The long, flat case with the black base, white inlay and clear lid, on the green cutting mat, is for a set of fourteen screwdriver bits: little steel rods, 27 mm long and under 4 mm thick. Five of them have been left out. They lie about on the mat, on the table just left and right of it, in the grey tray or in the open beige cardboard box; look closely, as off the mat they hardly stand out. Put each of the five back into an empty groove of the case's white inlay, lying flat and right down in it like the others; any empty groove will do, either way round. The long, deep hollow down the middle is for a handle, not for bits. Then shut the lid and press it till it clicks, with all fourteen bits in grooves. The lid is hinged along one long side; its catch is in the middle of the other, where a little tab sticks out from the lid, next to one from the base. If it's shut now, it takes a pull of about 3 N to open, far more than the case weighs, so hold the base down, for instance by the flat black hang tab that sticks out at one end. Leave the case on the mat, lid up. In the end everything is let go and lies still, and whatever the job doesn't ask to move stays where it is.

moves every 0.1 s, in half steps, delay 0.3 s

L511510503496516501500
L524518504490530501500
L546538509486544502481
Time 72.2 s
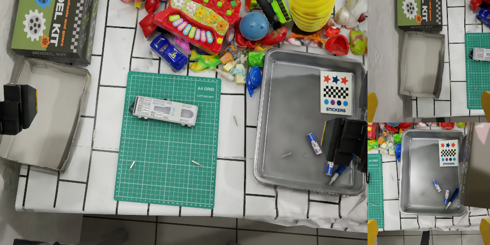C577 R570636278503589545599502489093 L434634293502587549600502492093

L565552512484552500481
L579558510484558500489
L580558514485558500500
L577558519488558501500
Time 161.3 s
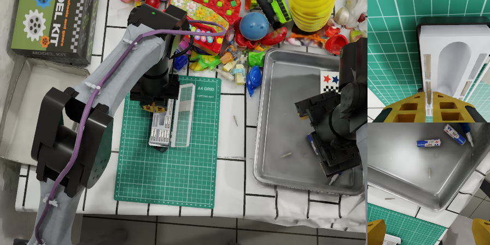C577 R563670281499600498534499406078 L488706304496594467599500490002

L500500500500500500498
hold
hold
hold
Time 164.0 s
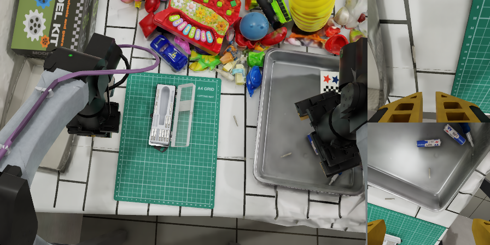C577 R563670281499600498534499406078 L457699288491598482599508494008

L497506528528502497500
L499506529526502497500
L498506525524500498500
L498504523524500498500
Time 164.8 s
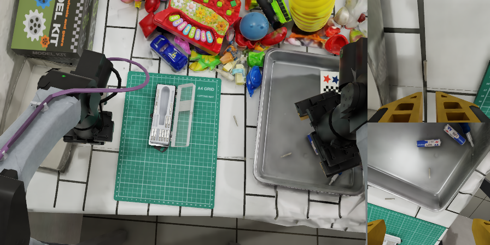C577 R563670281499600498534499406078 L454706288490599490599509494008

L502486524520500497500
L502486522520500497500
L501486520518500497500
L503486520518500497500
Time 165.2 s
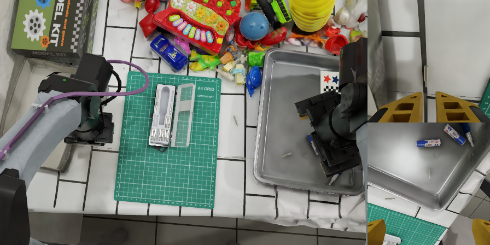C577 R563670281499600498534499406078 L453708288490599492599509494008

L503488518516500498500
L501494512510500499500
L500500506
hold
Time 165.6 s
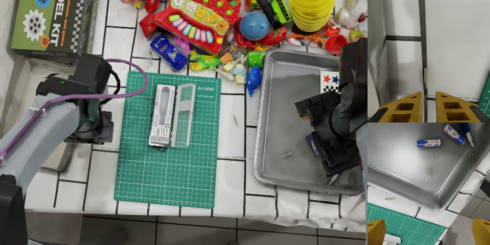C577 R563670281499600498534499406078 L454706290491600497599509495008

hold
hold
hold
hold
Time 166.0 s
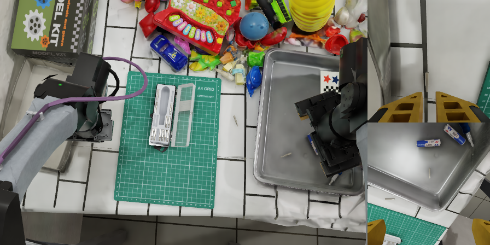C577 R563670281499600498534499406078 L454706291491600500600509495008

L498506501500504500500
L497512503502506499500
L496516507504508499500
L494512510504508499500
L496514509504506499500
L498516509
L501516504
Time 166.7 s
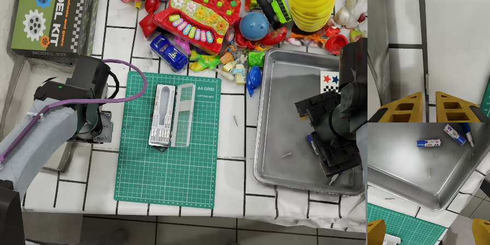C577 R563670281499600498534499406078 L453707291492600501599508492008

L501512504
L501512502
L500510500
L500510500
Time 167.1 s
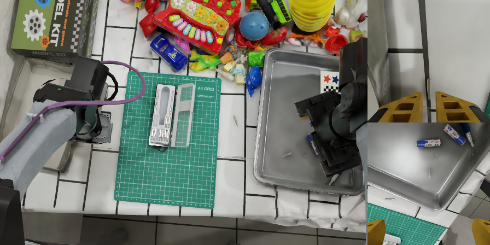C577 R563670281499600498534499406078 L453709292492600503599508491008

L499510498
L499510498
L499508498
L499508498
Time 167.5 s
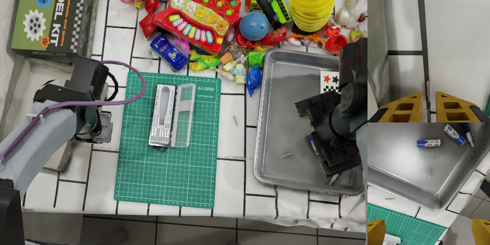C577 R563670281499600498534499406078 L453709292492600503599508491008

L499508498
L499504498
hold
hold
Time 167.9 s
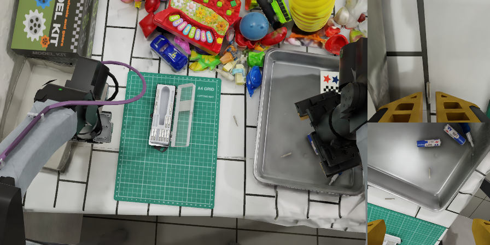C577 R563670281499600498534499406078 L453709292492600502599508491008

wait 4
L499504498498500501500
L499510496496498501500
L498514494494500502500
L498514494494500502500
L498512494494500502500
L498512494494498502500
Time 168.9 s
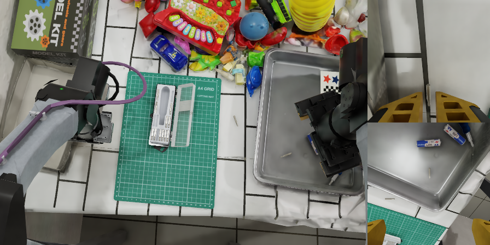C577 R563670281499600498534499406078 L453711292491600501599509490008

L500500500500500500500
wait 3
L500500500500500500492
L500502500500500500492
hold
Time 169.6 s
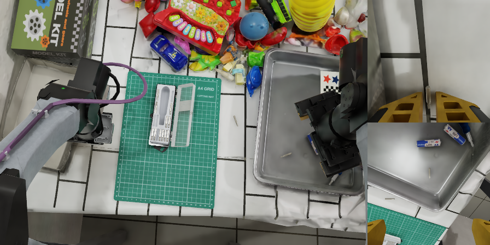C577 R563670281499600498534499406078 L453711291491600500599509490008

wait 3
L502480499504500499498
L504460501508500498498
L523428508513500494498
L541394516521502492498
L571384525524502489498
L593388529526500489498
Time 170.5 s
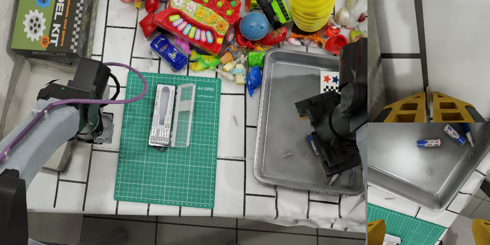C577 R563670281499600498534499406078 L453710292492600502599508491002

L597418524522498490498
L591440517518494491498
L574452515514492492498
L576464521516492492498
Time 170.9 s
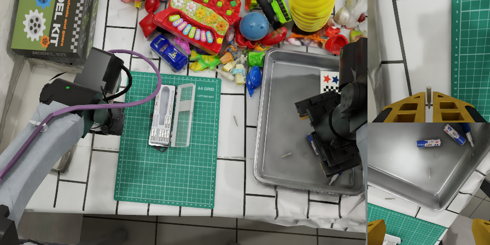C577 R563670281499600498534499406078 L466697297497599516599505486002

L581478524516492492498
L582490522517492493498
L577504519516494492498
L567508519520492490498
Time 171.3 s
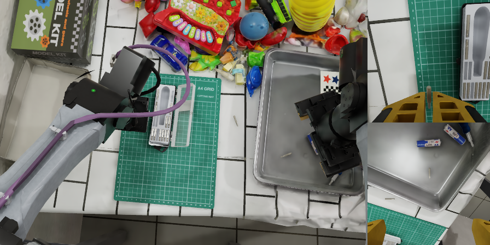C577 R563670281499600498534499406078 L477693298500598521599503486002

L553506521520492489498
L535512507514492492498
L517516495511492493498
L511516489507494496498
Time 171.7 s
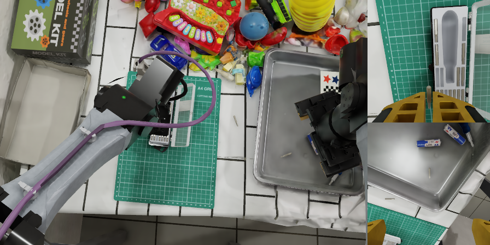C577 R563670281499600498534499406078 L487696299501596526599502486002

L512510491507496496498
L515500496509496494498
L514496496509496494498
L511496495509496494498
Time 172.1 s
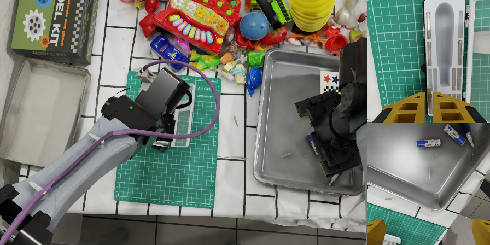C577 R563670281499600498534499406078 L487701296501596527599503487002

L513494494509496494498
L514490498511496493498
L515482502511496493498
L514478507510496491498
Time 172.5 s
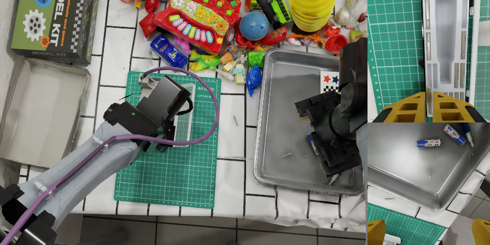C577 R563670281499600498534499406078 L486704294500597526599503487002

L515474509510496491498
L515476509510498491498
L512476507511498493498
L512476507509498494498
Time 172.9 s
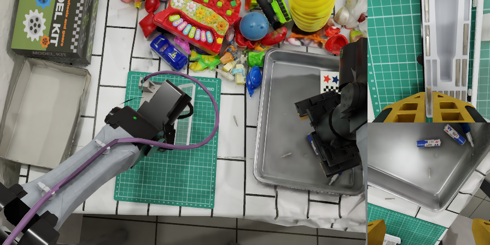C577 R563670281499600498534499406078 L487705293500596526599503487002

L512476507509498494498
L510482506507498494498
L505490505
L503496503
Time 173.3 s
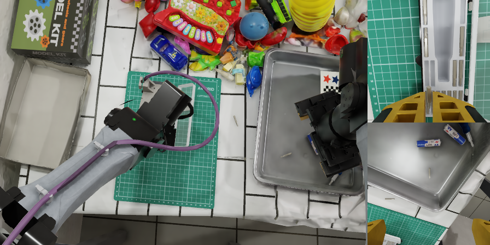C577 R563670281499600498534499406078 L487703294501596528599502488002

hold
hold
hold
L501506496499500502498
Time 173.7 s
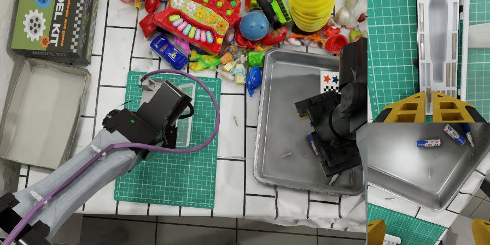C577 R563670281499600498534499406078 L488701294503595531599500489002

L502510491
L503514487495500503498
L501516487495500503498
L498518486493500504498
L496522485493500504498
L496522486493500504498
L494520487493500504498
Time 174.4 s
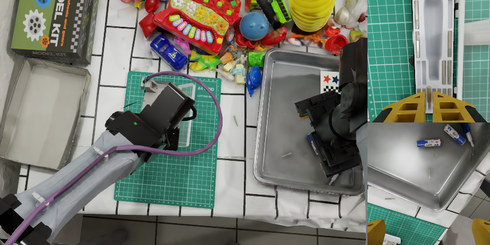C577 R563670281499600498534499406078 L489701294503595531599500489002

L495518491495500503498
L495518491493500504498
L495516491495500503498
L496516493495500503498
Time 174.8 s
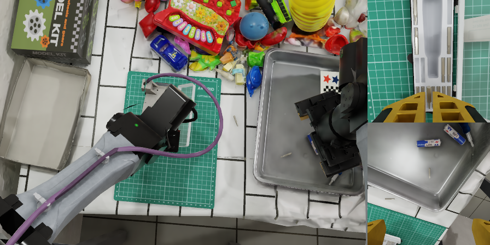C577 R563670281499600498534499406078 L489702293503595530599500489002

L496516493495500503498
L496514493495500503498
L497512495
L497508495
L497504497
L499502496
hold
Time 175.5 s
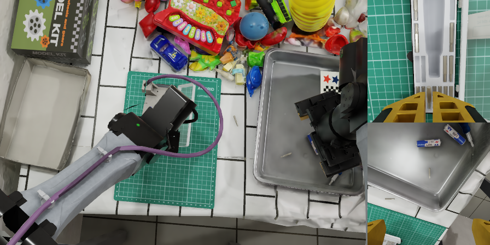C577 R563670281499600498534499406078 L489704292502596529599502489002

hold
L499506496
L500510494497502503498
L500510494
L501508496
L499504496496500501498
L497502495
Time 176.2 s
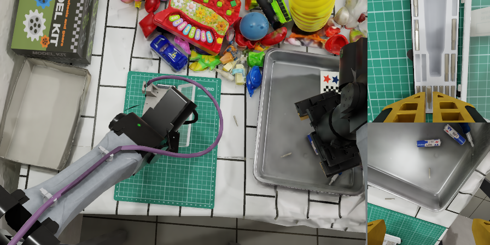C577 R563670281499600498534499406078 L489705291501596528599503488002

L497502490497500503498
L497500488495502503498
L496502486495502503498
L494502487495502503498
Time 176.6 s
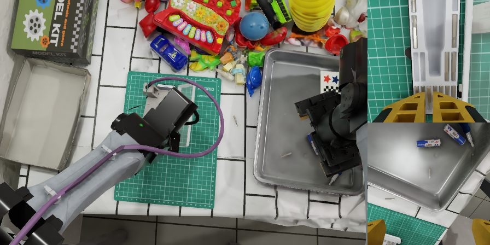C577 R563670281499600498534499406078 L489706291500596527599503488002

L494506485493502506498
L493510483491502506498
L492508486491502506498
L493508487493502506498
L500500500500500500498
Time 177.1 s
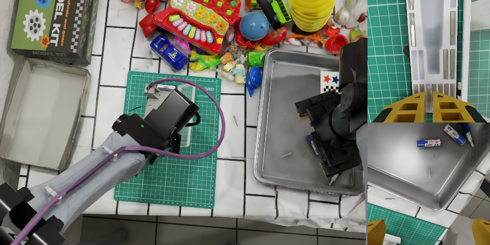C577 R563670281499600498534499406078 L489706290500596527599503487002

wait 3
R498524499 L497502497498500501514
R495546497 L497502497498500501507
R495574497502500501460 L495488497
R495582503506500500460 L498474499499500498500
R495584512510500499460 L496460499
R495554520514500498478 L496460499
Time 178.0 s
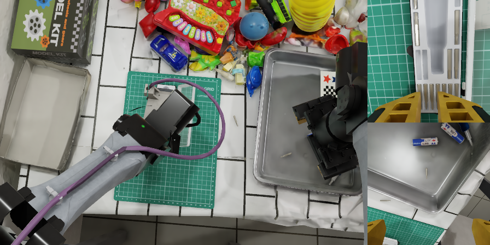C577 R563676279499600494534495406059 L489706291499596527599504488008

R496554524514500498488 L480438503505498497500
R494564522514500498500 L470416512511496493500
R490584515510500499500 L461398517514496492500
R489566513508500500500 L465418517513498493500
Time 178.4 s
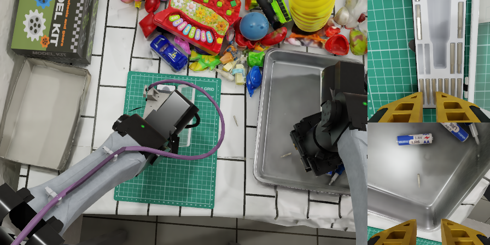C577 R563688278499600494534495406017 L487705289497597525599506488008

R491556519508500500500 L455426516512500497500
R493554520508500500500 L446430514512502497500
R491562513 L434424516514500496500
R492550508 L427422513514500496500
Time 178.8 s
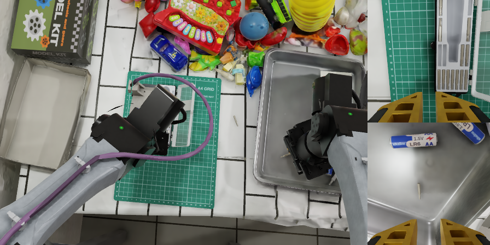C577 R562697278499600497535498406017 L482696290499596529600503491008

R492530510 L422432508512502499500
R493516512 L422442502510504499500
R492514508 L421448500510506499500
R493514504 L421448500510506497500
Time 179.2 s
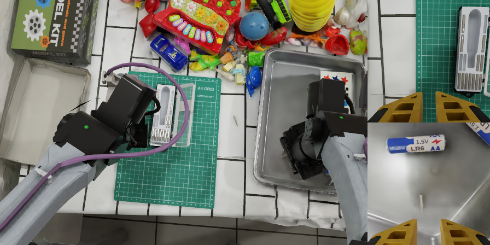C577 R562703278499600498535499406017 L471686294499593536600502496008

R492514502 L426450503510506497500
R494512500 L430454502510508497500
R495510497 L438458502510510497500
R498506499 L447460502510510497500
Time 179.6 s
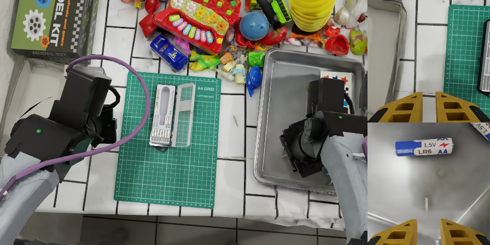C577 R562703280500600500535500406017 L457680295497592539600503500008

L459462503510510497500
L473464501512510497500
L480464503512510497500
L483462505514508496500
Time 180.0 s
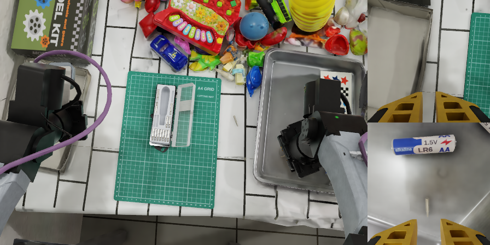C577 R561705279500600499535499406017 L447677296497591541600503502008

L483466505514506496500
L485466506514506496500
L485466506514506496500
L487466506514506496500
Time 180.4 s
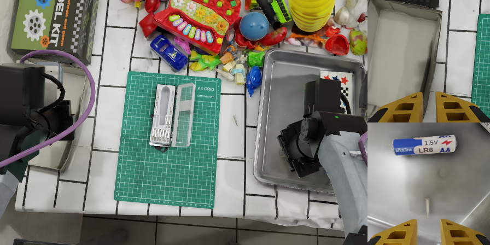C577 R561705280500600499535499406017 L443676296497591542600503501008

L487466507515506496500
L493466506515506496500
L498468507514506496500
L502470508514506496500
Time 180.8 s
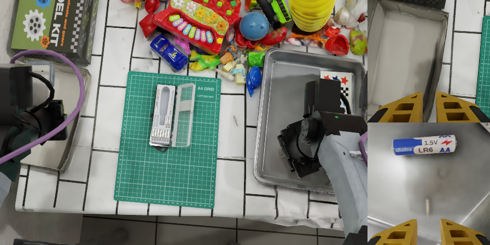C577 R561705280500600499535499406017 L440675296497590543600502502008

L502472508512506497500
L502472508512506497500
L500472508512506497500
L500474508512504499500
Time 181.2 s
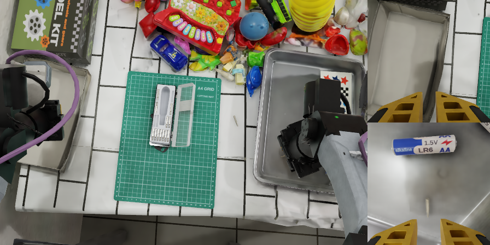C577 R561705280500600499535499406017 L440674296498590543600502501008

L502478508510504499500
L502484508508502500500
L503490510
L500492508
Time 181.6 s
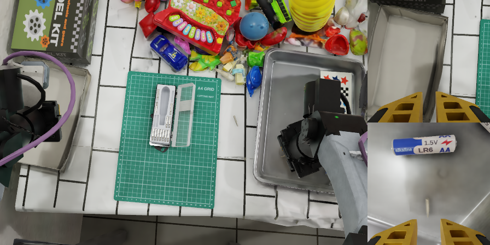C577 R561705279500600499535499406017 L440672296500589546600501499008

L500492508
L500494508
L500494508
L500494506
L501496504
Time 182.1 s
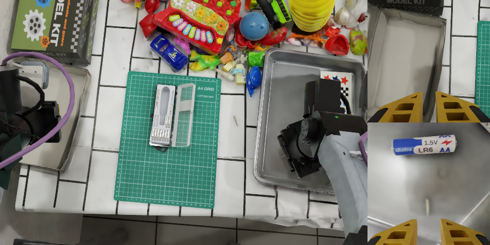C577 R561705279500600499535499406017 L440672296500588547600501499008

hold
hold
hold
hold
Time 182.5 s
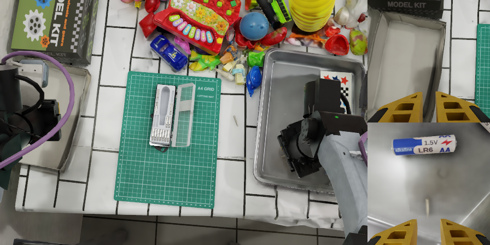C577 R561705279500600499535499406017 L440671297500588548600501499008

R503504503
R505508505502502499500
R510512508504502499500
R511510511508504498500
R512512515508504500500
R510514516508502500500
R508512514506502500500
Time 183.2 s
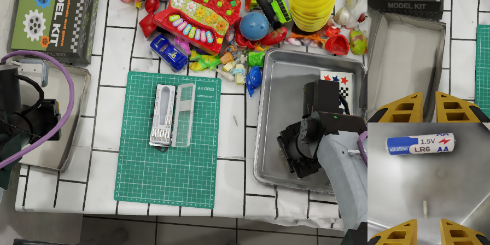C577 R561706279499600498535499406017 L440671297500587548600501499008

R509508512506502498500
R509502512506502498500
R509500512506502498500
R509498510
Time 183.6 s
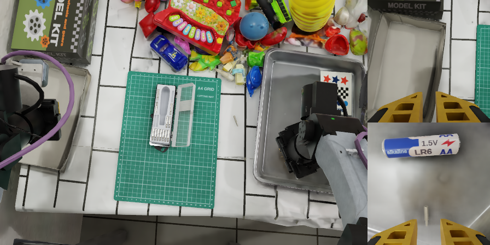C577 R561708279499600499535499406017 L440671297500587548600501499008

R509498510
R508498508
R506498507
R503498503
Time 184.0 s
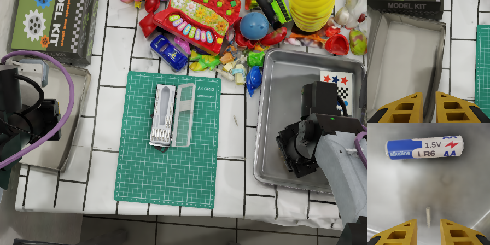C577 R562708280500600500534500406017 L440671297500587549600501499008

hold
hold
hold
R502504499498500501500
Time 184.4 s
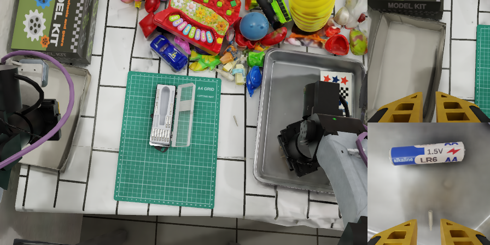C577 R562708281500600501534501406017 L440671297500587549600501499008

R503510497496500501500
R503514495494500502500
R501514496494500502500
R499514496494498502500
R499512496494498502500
R498514494494498500500
